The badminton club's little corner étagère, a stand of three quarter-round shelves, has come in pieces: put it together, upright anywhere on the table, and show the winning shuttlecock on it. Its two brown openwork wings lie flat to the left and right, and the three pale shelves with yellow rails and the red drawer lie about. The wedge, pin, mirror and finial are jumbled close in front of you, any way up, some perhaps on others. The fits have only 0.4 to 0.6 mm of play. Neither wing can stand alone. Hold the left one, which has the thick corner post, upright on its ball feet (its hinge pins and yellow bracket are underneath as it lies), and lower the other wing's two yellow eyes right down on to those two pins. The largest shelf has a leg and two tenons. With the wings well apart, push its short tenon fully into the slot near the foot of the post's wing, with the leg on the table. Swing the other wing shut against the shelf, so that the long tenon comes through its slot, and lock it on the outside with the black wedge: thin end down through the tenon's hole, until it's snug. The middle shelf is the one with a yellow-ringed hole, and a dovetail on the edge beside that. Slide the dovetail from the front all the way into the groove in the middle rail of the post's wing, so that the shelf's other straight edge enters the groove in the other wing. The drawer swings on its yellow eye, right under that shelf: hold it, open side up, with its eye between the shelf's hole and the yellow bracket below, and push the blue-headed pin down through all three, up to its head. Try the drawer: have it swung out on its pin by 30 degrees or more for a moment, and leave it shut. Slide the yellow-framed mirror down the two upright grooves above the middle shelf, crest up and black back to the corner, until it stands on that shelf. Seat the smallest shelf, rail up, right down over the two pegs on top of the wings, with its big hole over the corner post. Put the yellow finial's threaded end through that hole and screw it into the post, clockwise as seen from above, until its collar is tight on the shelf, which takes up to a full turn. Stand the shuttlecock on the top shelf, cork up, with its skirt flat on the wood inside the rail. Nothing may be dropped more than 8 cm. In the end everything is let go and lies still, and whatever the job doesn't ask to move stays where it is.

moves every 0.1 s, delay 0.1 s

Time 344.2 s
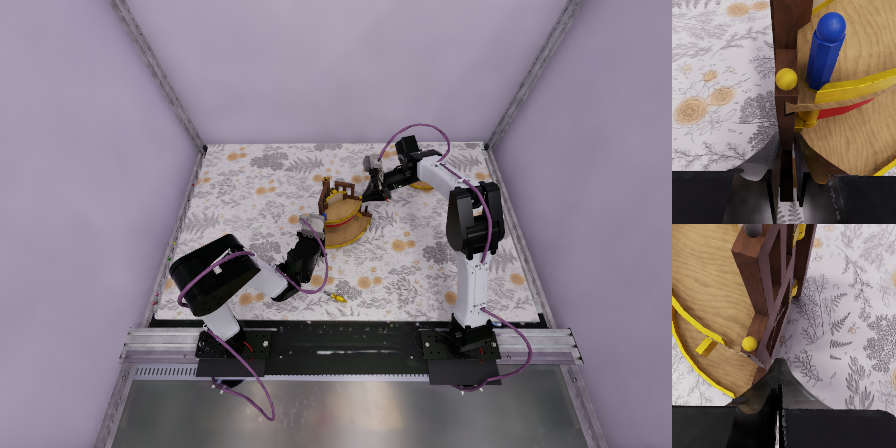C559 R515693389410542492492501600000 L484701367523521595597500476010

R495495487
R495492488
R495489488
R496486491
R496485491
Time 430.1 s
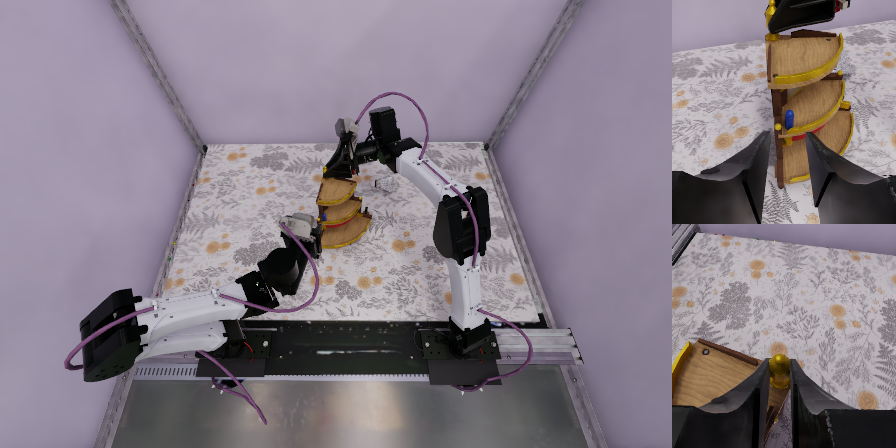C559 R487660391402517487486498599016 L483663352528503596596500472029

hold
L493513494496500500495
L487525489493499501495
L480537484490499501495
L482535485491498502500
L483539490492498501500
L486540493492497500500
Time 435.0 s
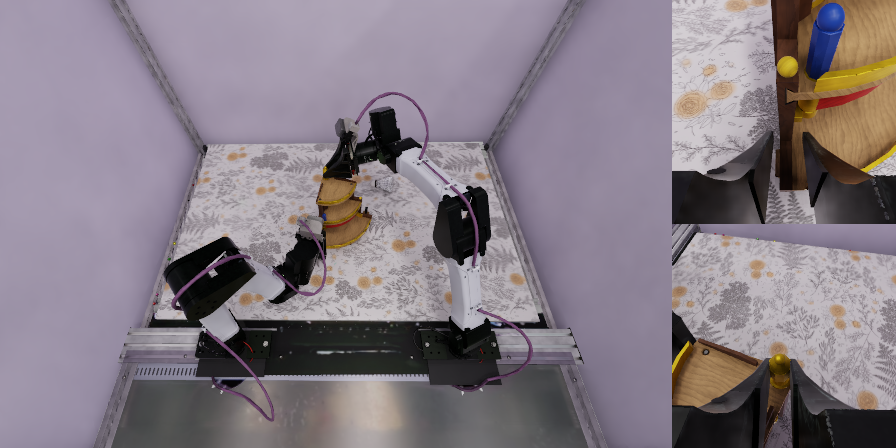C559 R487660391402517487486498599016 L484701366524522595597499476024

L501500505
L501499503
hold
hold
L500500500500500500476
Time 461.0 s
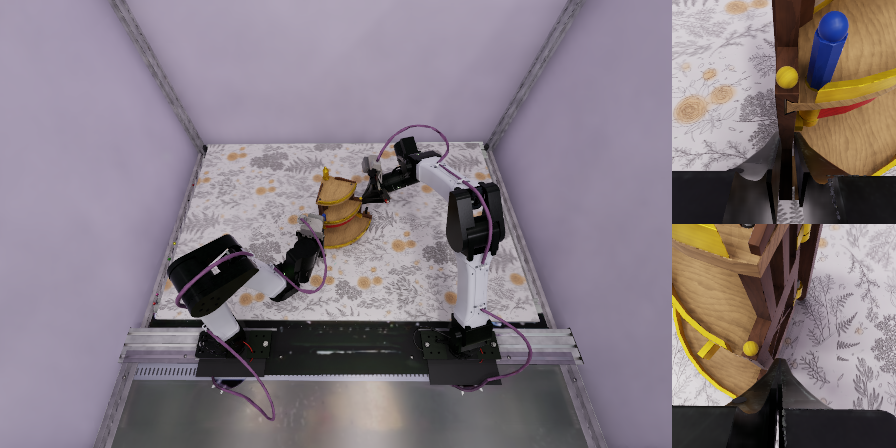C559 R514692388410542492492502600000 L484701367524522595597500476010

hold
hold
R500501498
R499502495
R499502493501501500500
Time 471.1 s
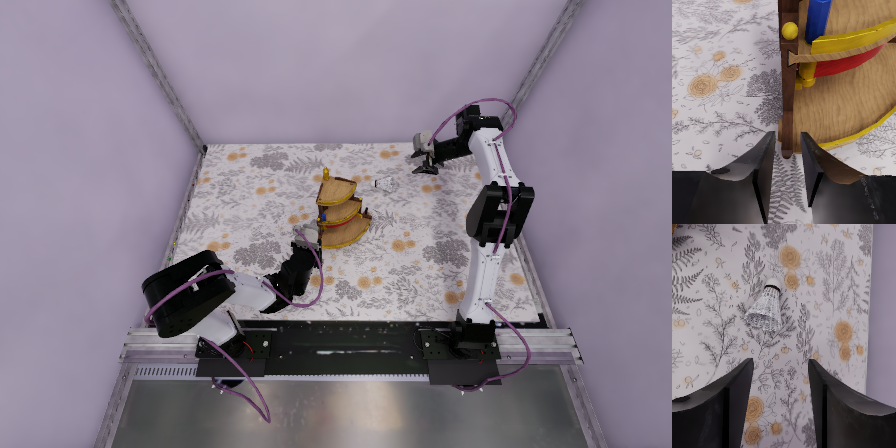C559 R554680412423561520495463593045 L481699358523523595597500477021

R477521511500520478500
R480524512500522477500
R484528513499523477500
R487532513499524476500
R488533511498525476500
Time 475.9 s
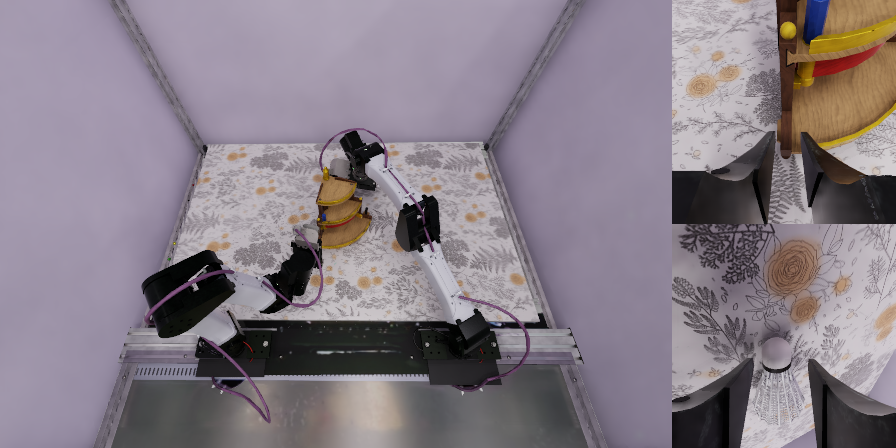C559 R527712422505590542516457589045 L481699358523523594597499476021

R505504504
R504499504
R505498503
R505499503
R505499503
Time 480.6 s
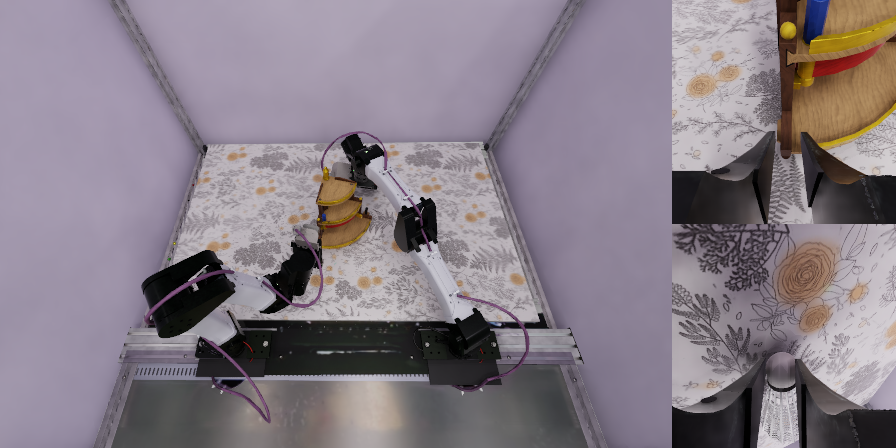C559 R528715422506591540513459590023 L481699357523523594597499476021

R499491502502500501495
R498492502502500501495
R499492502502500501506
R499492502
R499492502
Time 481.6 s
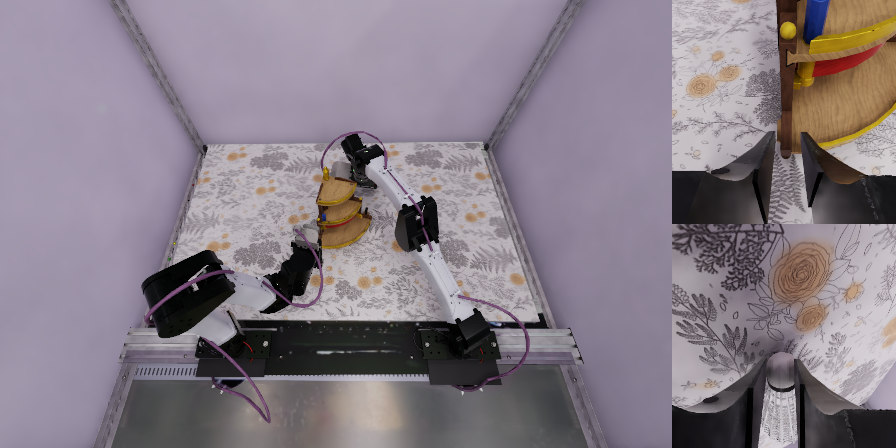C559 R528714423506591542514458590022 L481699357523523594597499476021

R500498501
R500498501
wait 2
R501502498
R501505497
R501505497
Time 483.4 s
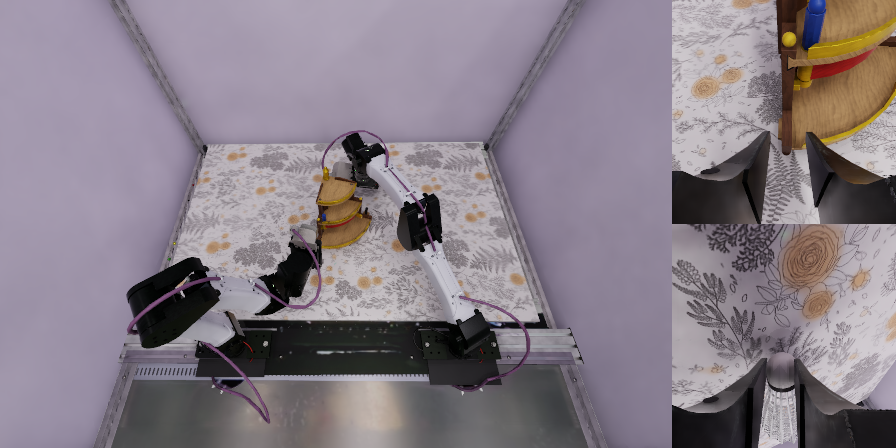C559 R530710419507592540513460591022 L480693355525521594597498475029

R489459497510504508500 L480480477500499506500
R483461499512505510500 L482472480502499504500
R478464498511505511500 L486466483504500503500
R477467496511505511500 L496465494506500503500
R476467497511505511500 L506461503508501503500
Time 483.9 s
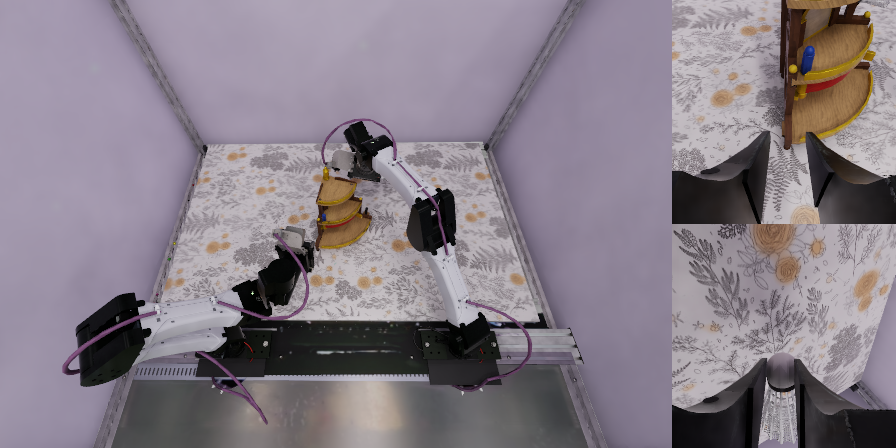C559 R527694418500587550520451585022 L476678347527514595596496473029

R479468496510505511500 L517453514511501501500
R479466498511506511500 L523445520513501499500
R481467498510506511500 L519460516510501499500
R481468497510506511500 L512472511507501498500
R481468497510506511500 L506483506504501498500
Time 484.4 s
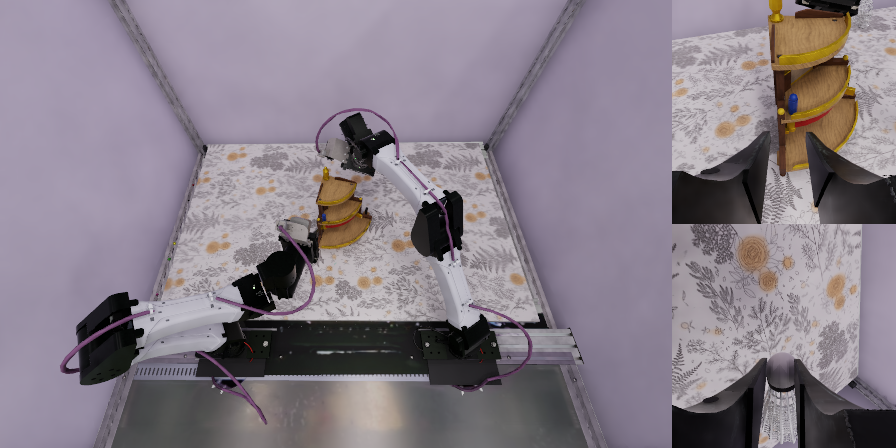C559 R521682416494581558529446579022 L481667351528506596596500472029

R482468497511506511500 L504488505503500499500
R481466498511506511500 L504489505
R481465498512507511500 L504489505502500498500
R480460499513507512500 L504489505502500498500
R479456499514508513500 L504490505
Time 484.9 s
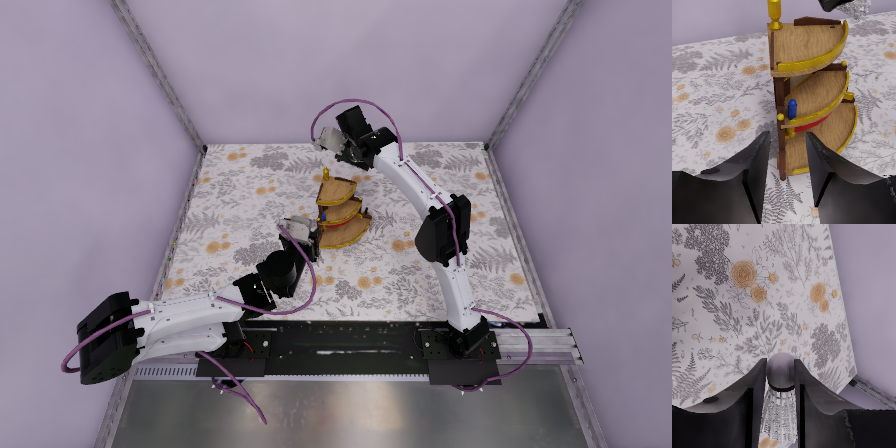C559 R515669413488573567539441571022 L481665351528505596596500472029

R478450499515508515500 L503492504
R478445499516509516500 L502496502
R479446501516508516500
R480447501516508516500
R481450501515507516500
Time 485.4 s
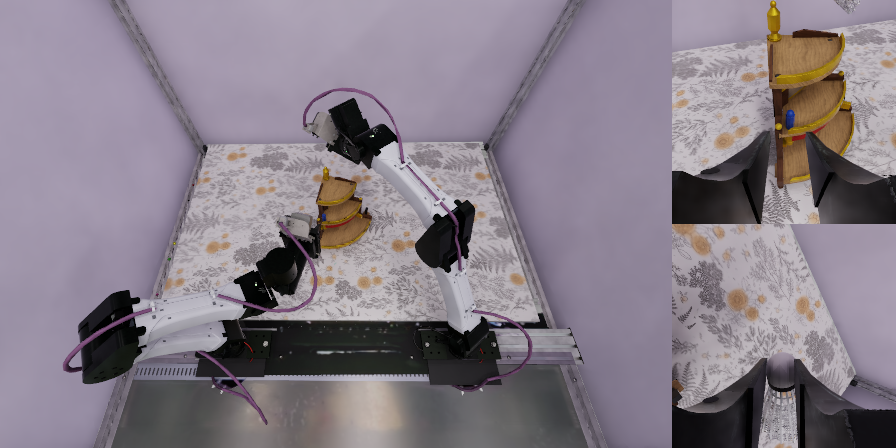C559 R509655412484562577551439561022 L482663352528503596596499472029

R481451501515507516500
R480450501516507516500
R481453499515506517500
R483457497515505519500
R484459495514505520500
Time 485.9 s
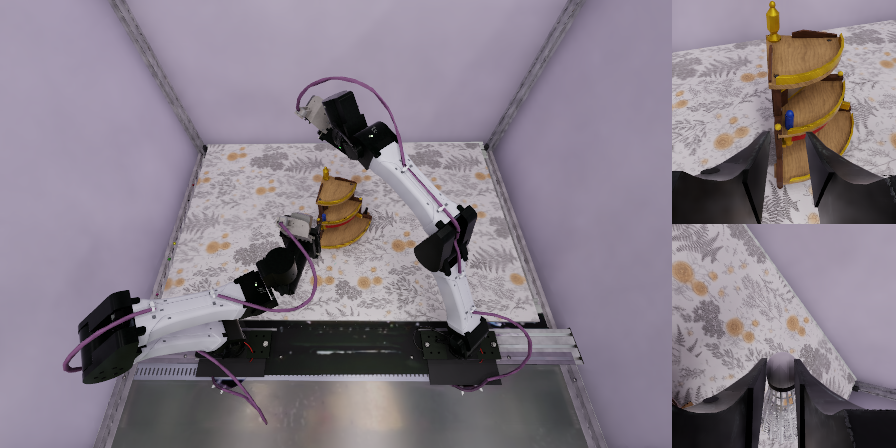C559 R503643410480550584562439550022 L482663352528503596596499472029

R485463495514505520500
R485470495513504521500
R486481493511503520500
R488488491510503519500
R488485492511503520500
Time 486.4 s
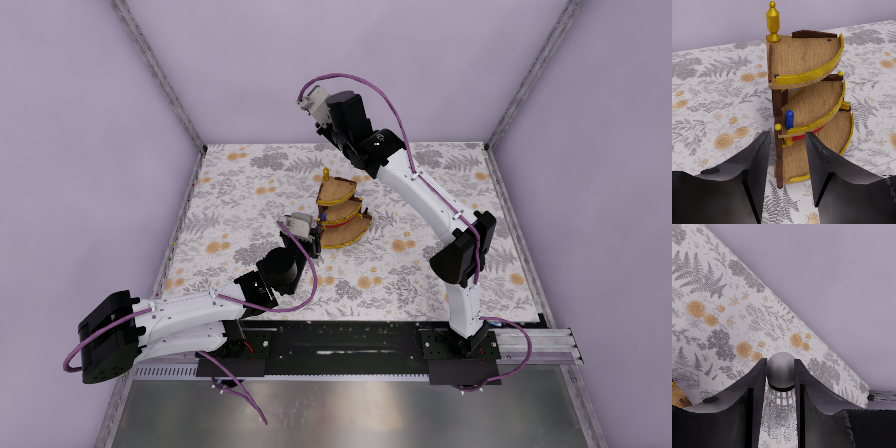C559 R501636405475538589573446543022 L482663352528503596596499472029

R488484485512502525500
R489485479513502529500
R491486473514502532500
R490481472516502534500
R489479473516503536500
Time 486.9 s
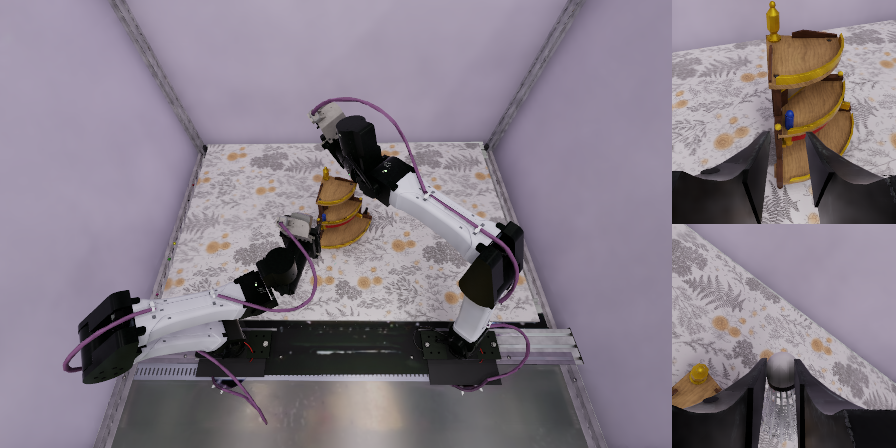C559 R500637395469524592584461538022 L482663352528503596596499472029

R490481474516503537500
R491484474515503536500
R493487474514502535500
R494488475512502532500
R496488477511502530500
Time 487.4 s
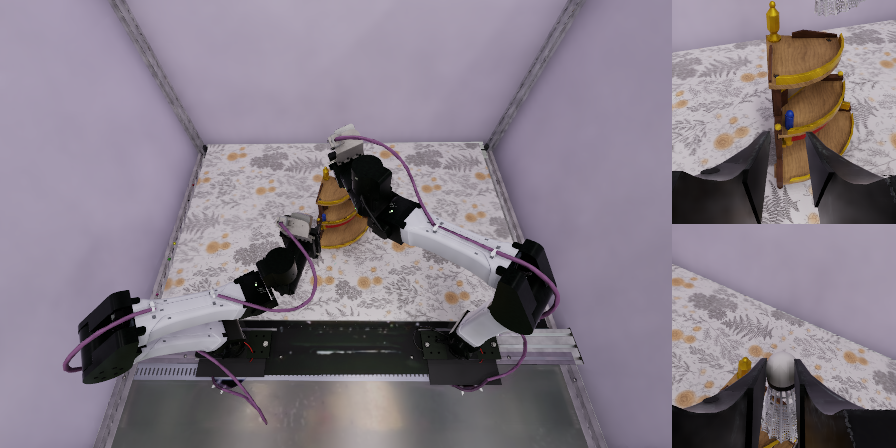C559 R499637383466501594593485534022 L482663352528503596596499472029

R497489481509502525500
R497492485508501522500
R496497491506501517500
R494502495505500514500
R493508501503500510500
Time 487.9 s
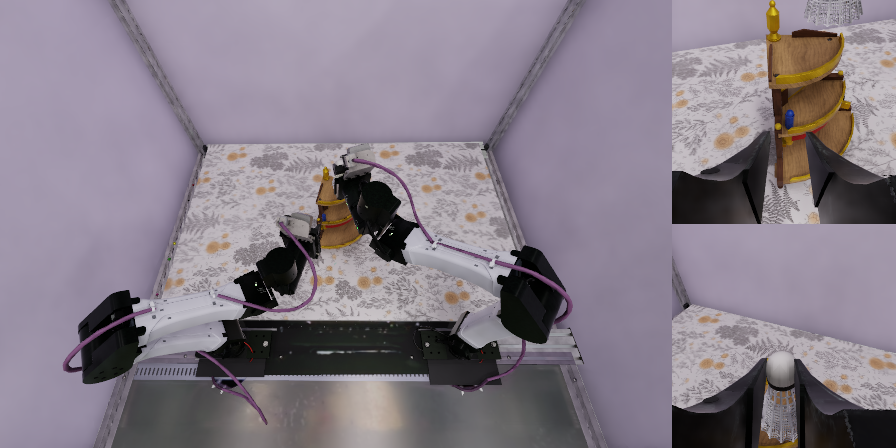C559 R498635377468487594595501532022 L482663352528503596596500472029

R491513506502500507500
R490518509500500504500
R489524510
R490527511
R491525510
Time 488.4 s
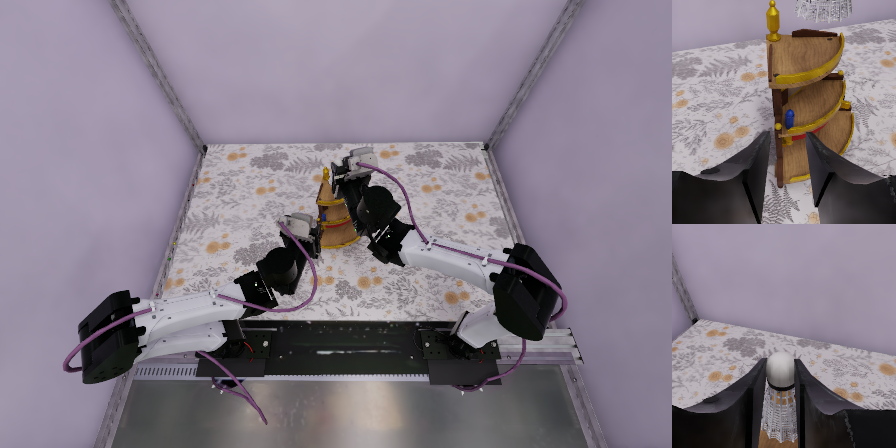C559 R497636378469483593594505532022 L482663352528503596596500472029

R491524510
R491524510
R492524510
R493522509
R495519508
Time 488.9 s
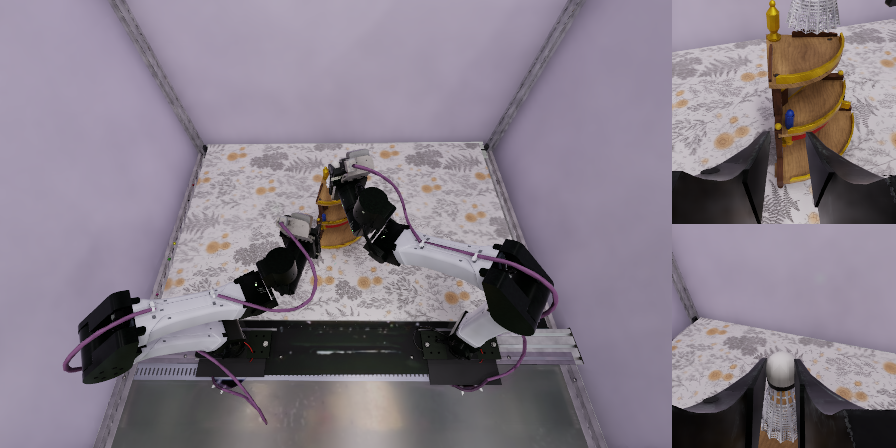C559 R495638379469483593594506533022 L482663352528503596596500472029

R496518507
R496517507
R496518507
R496518507
R496518506
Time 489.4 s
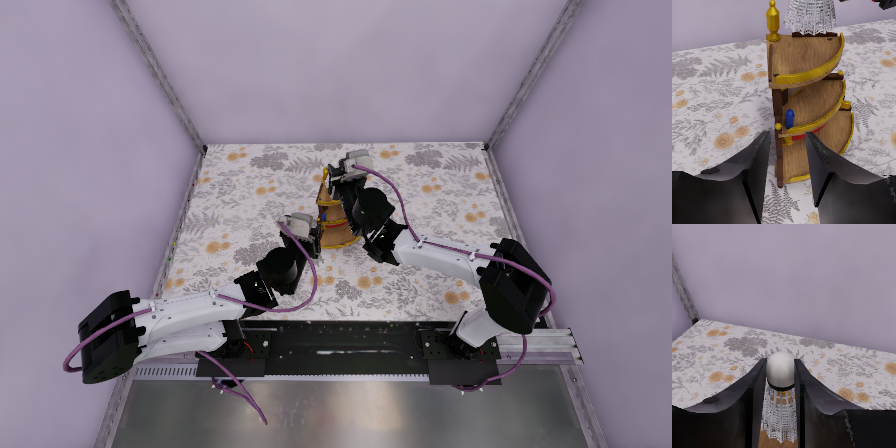C559 R495639380469482594594507532022 L482663352528503596596500472029

R497513503
R499504501
R500497500
R500496499
R500497499
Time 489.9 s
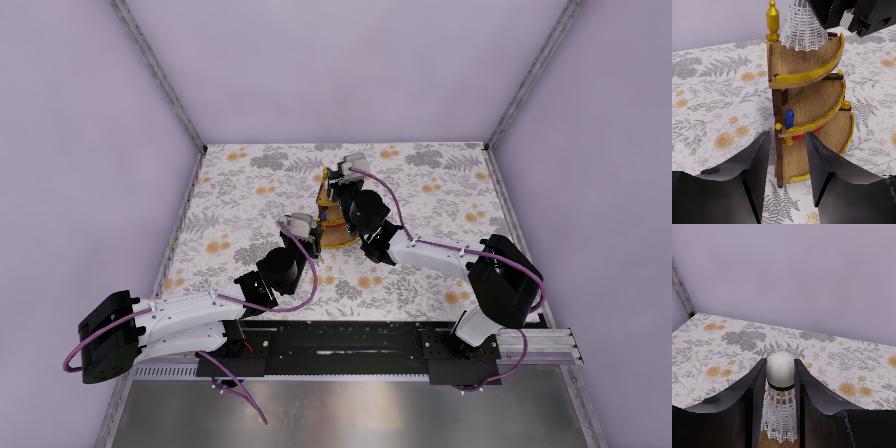C559 R494643381469484594595507532022 L482663352528503596596500472029

R500498499
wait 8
R499501498
R497503498
R497504497
R497506498
R498508498499500499500
R498510499
R498511499
R498513499
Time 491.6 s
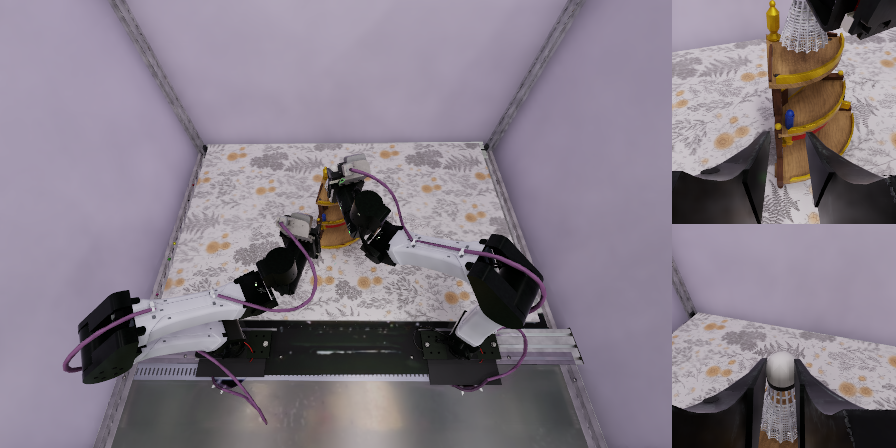C559 R495644381469484594594506532022 L482663352528503596596500472029

R497513499
R497513500
R496513500
R496515500
R496516500
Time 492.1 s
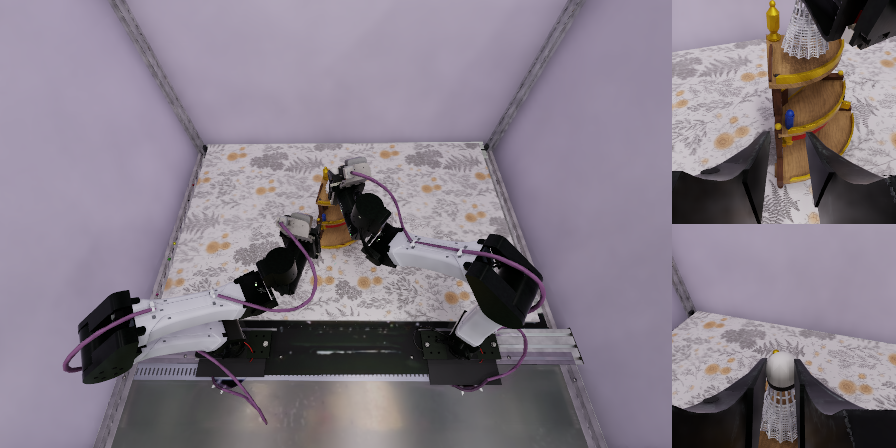C559 R495646381469484594594507532022 L482663352528503596596500472029

R496514500
R496511500
R496509500
R496509500
R496509500
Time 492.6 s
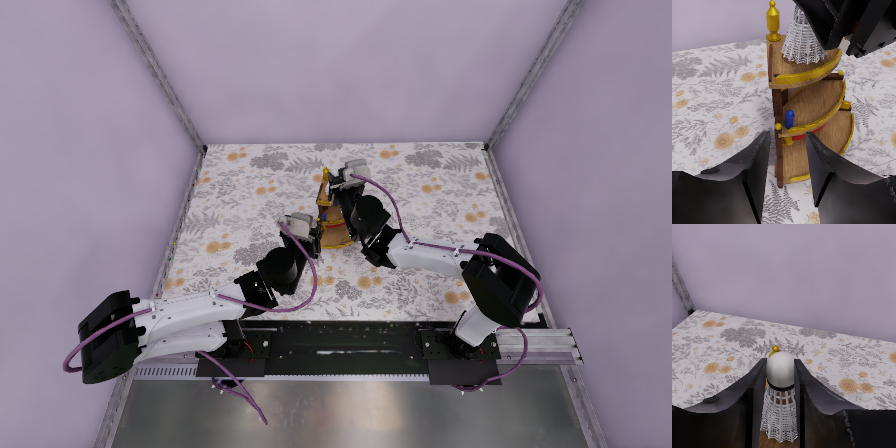C559 R495648381469484594594507532022 L482663352528503596596500472029

R497507500
R498507499
R499506499
R499506499
R499506499
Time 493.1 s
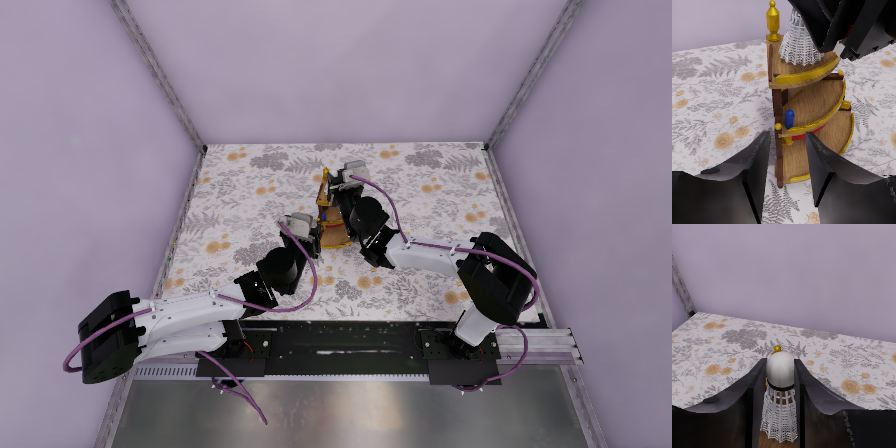C559 R494648381470483594594508532022 L482663352528503596596500472029

R499506500
R499506500
R499506500
R499506500
R499506500
R499506500
R500505500
R500500500500500500500
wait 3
R500500500500500500526
R500500500500500500526
R500499500500500500521
R502488500503500503500
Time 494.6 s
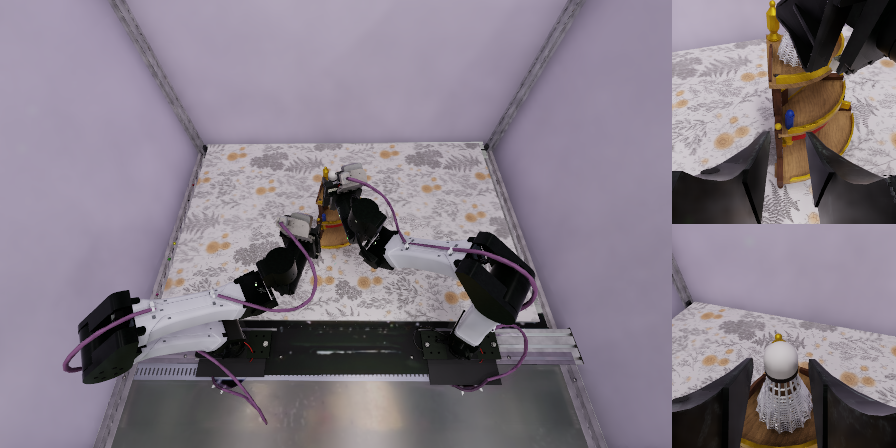C559 R494653381469488594595504532047 L482663352528503596596500472029

R503480500504500506500
R502479500505500506500
R502480500504500506500
R502481500504500505500
R502484500503500504500
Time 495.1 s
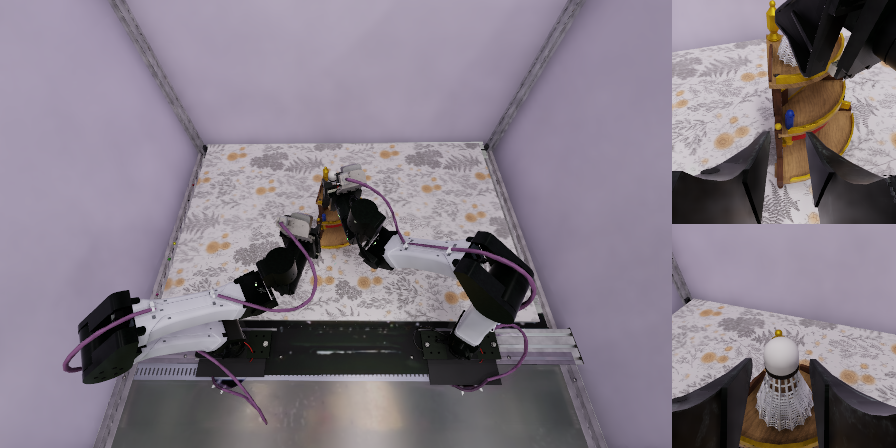C559 R494652381469487594595505532047 L482663352528503596596500472029

R502486500503500504500
R502487500502500503500
R502490500
R501494501
R499498501
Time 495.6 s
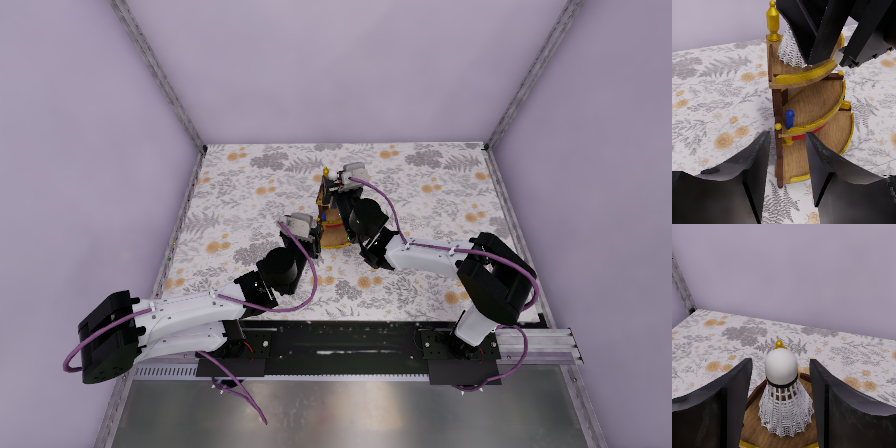C559 R494648380469483594594507532047 L482663352528503596596500472029

R498501501
R498502501
R499503501
R499504501
R499504500
R499504500
R499504501
R500504501
R500504501
R499505500
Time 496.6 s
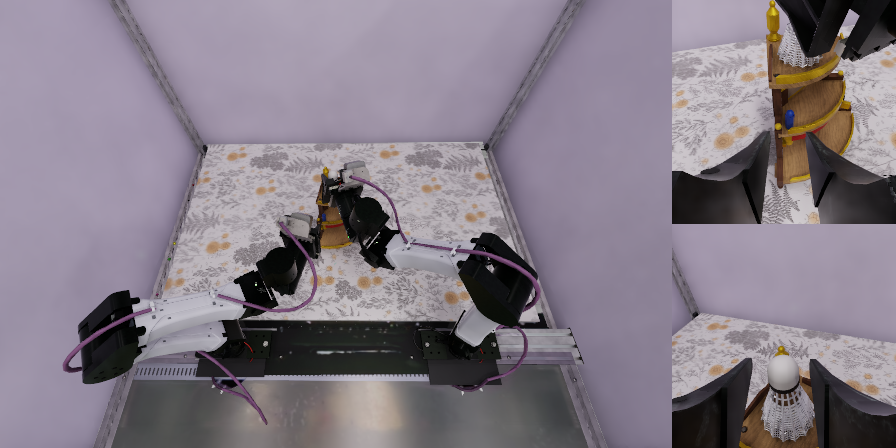C559 R494647380469482593594508533047 L482663352528503596596500472029

R499504500
R500503500
R500503501
R500503501
R500502500
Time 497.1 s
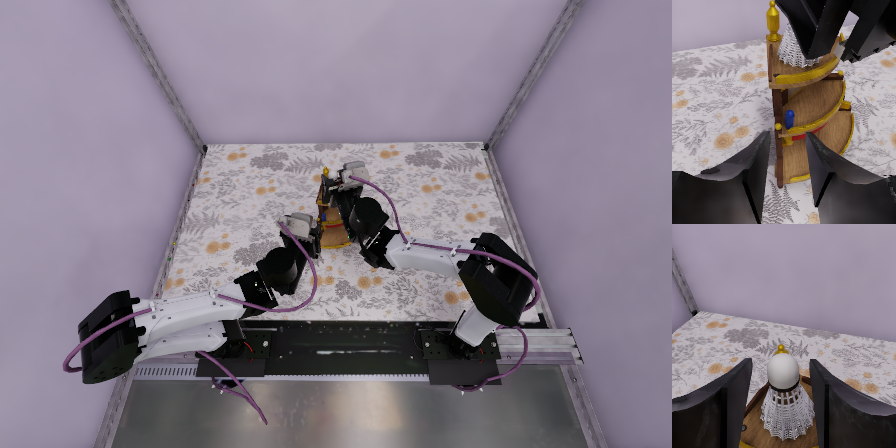C559 R494648380469483593594508533047 L482663352528503596596500472029

R500502500
R499502500
R500502501
R502501497501501499500 L494503491495500502500
R505500493502502499500 L488506482490500505500
R507499490503502498500 L484509474486500507540
R511498488504503498500 L482512471483500509540
R511496480502502498500 L490512479488501507540
R510491474501501499500 L496511489493500505516
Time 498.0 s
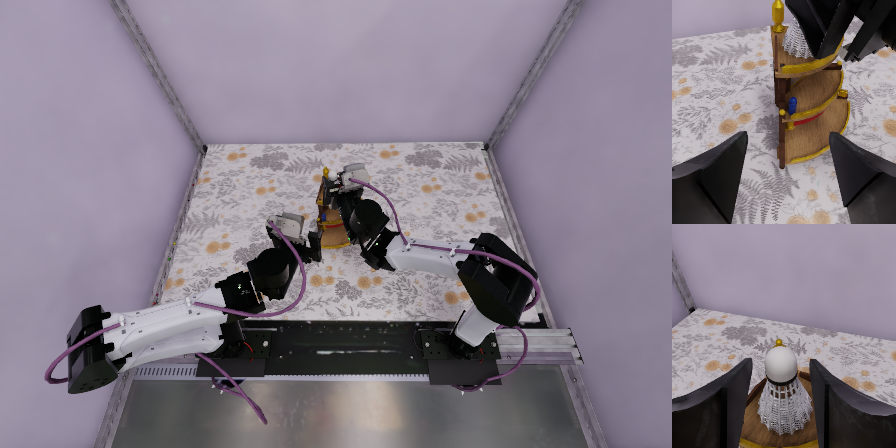C559 R494650379469484594594505532047 L478661345530513595595497470072

R513488472499497498536 L500510495496500503512
R517490473497493496536 L502507497
R522502476493489491526 L502505498
R521512478490485489500 L502504498
R523521477487481486500 L502503498
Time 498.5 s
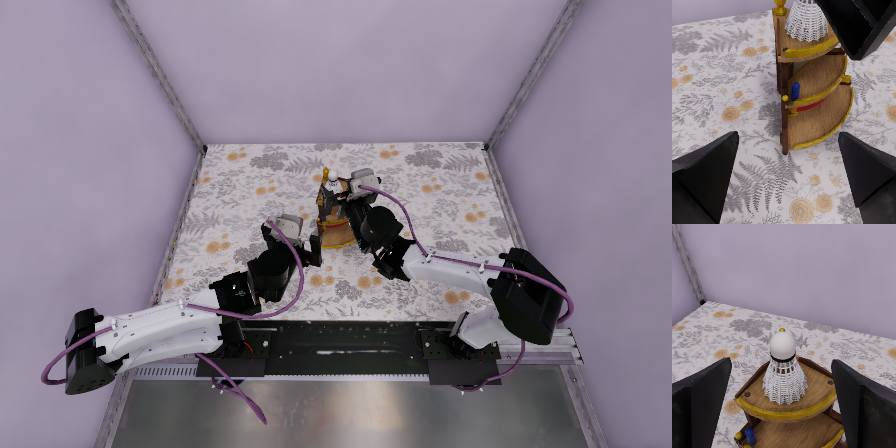C559 R499644370461487591591503540083 L477662345529516594596498471083

R525527476485479485500 L502503498
R525528474484479485500 L502503498
R522526473486480487500 L502502499
R517525475487483489500
R510525480489487491500
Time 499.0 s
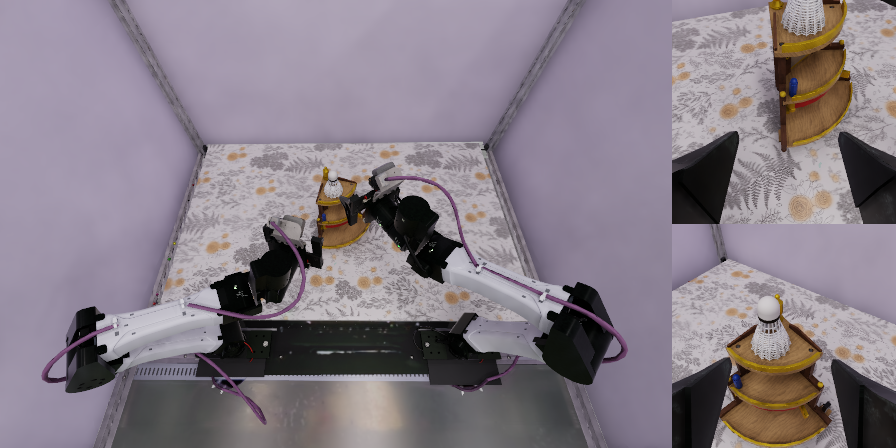C559 R510646364443503582582499557083 L478664344530517594595499470083

R509523484491490493500 L499498500
R509518488493492494500
R512511491495494496500
R513506492497495497500
R511503492498495498500
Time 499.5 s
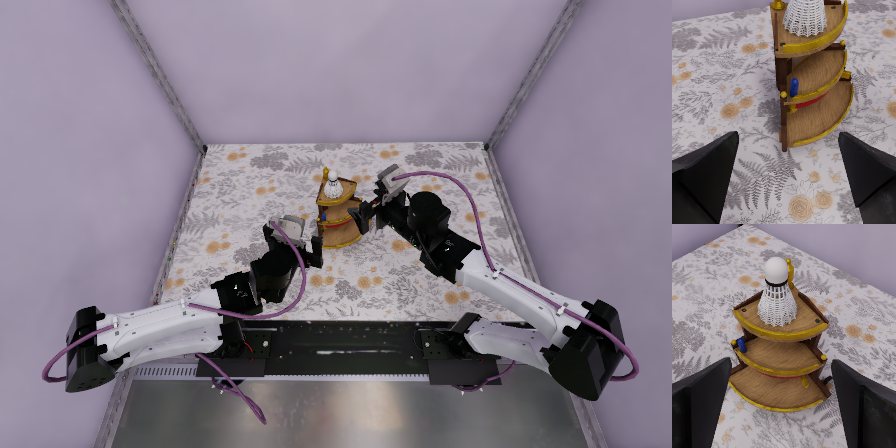C559 R513650360436514576576500565083 L478663344529517594596499471083

R510502492498496498500
R511501493499496497500
R509501494500497498500
R506499496
R503498497
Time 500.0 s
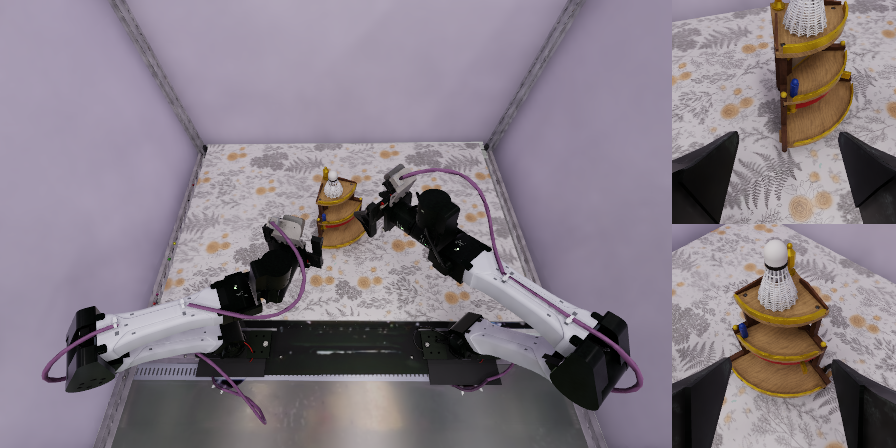C559 R516651358434518573574501567083 L478663344529517594596499471083

R502498498
R503498499
R503498499
R503498500
R503499500
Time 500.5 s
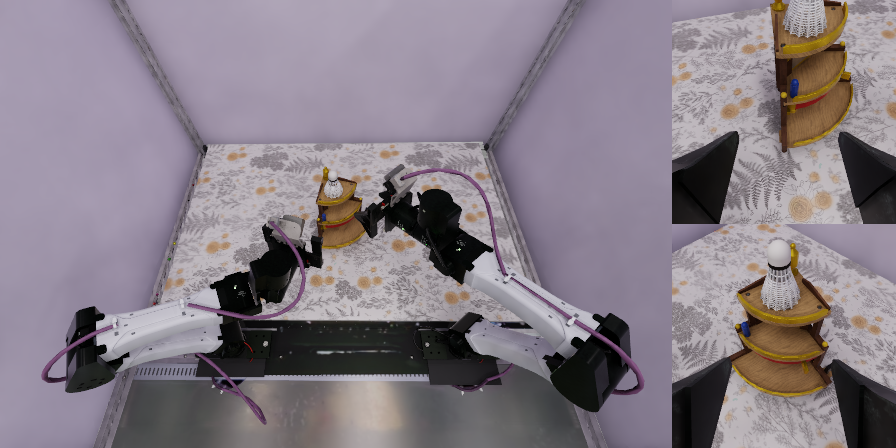C559 R516651358433517572573500568083 L478663344529517594596499471083

R502501501
R501503501
R500503500
R500502500
hold
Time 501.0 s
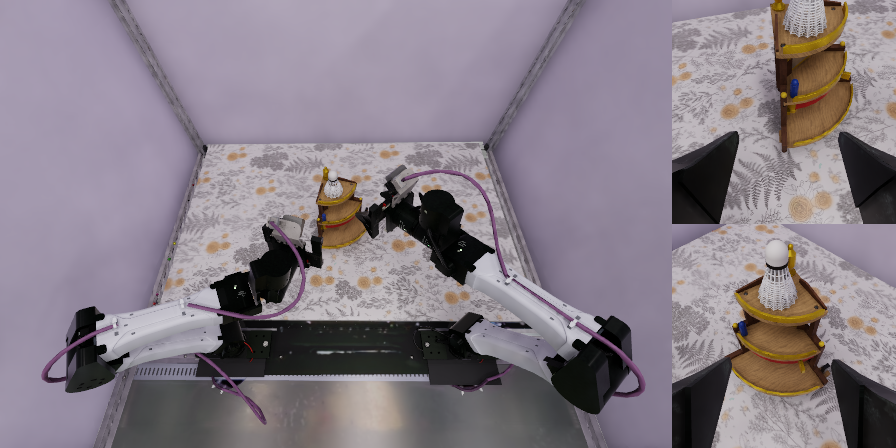C559 R517651358433518572573499568083 L478663344529517594596499471083

hold
hold
hold
hold
hold
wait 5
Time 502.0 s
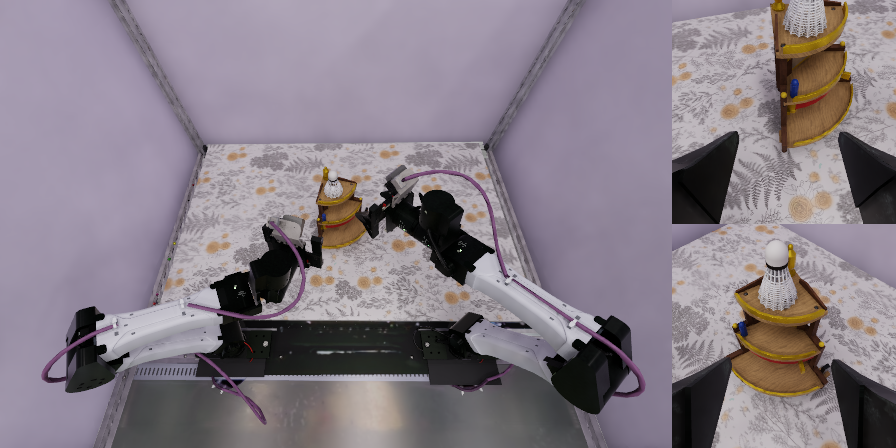C559 R516651358433517572573499568083 L478663344529517594596499471083

hold
hold
hold
hold
hold
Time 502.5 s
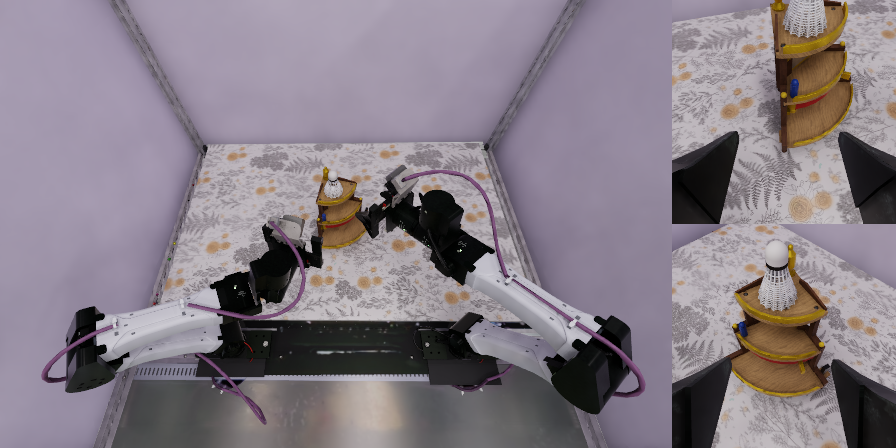C559 R516651358433517572573499568083 L478663344529517594596499471083

done
